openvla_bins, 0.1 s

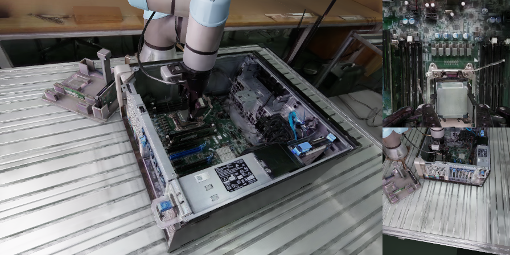R -10 -43 632, -16 65 74, -43 -72 54, 43. Camera 494, 16 -65 -74

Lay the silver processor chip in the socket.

128 129 129 128 128 128 93
